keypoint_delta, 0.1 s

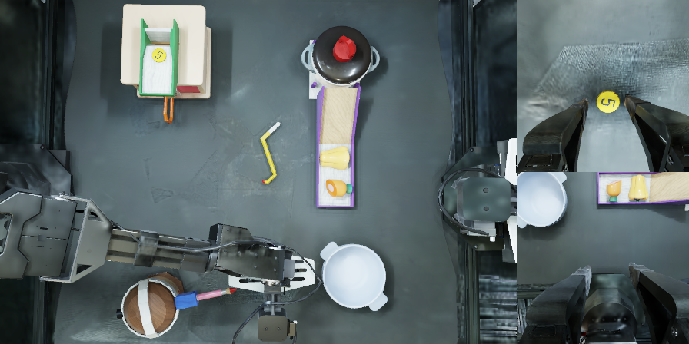R 297 601 -4, -34 94 0, 0 1 100, 36. L 30 842 -148, 1 97 -25, -100 1 -3, 38. Camera 854, 1 100 6, 100 -1 0

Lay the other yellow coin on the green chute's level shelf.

R500500500500500504500500495 L500500500505500500496500500
